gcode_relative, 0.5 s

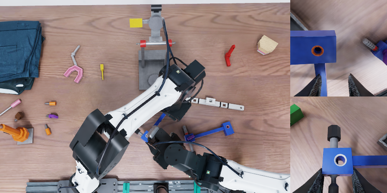R 154 34 86, 51 63 -59, 78 -62 1, 31. L 244 -31 101, -5 -5 -100, -62 -78 7, 29. Camera 22 55 891, 33 0 -94, -1 -100 0

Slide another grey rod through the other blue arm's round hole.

T1 G91 G1 X0.2 Y0.8 Z0.3 A0.0 B0.3 C-0.1 S20.6
T2 G91 G1 X1.2 Y1.5 Z0.4 A-0.1 B-0.1 C0.0 S31.0
